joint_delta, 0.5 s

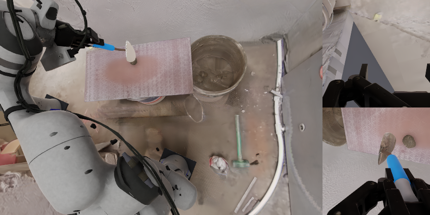R joints -6 -4 62 -90 -22 89 28, 387 -79 645, 37 -23 -90, -36 86 -37, 23. L joints 4 -63 7 -161 2 127 7, 350 529 515, 48 -1 -88, 0 100 -1, 89. Camera 216 -520 1168, 7 24 -97, 38 -90 -20

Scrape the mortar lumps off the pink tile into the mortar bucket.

R681732531691315360627478 L500500500500500500500501
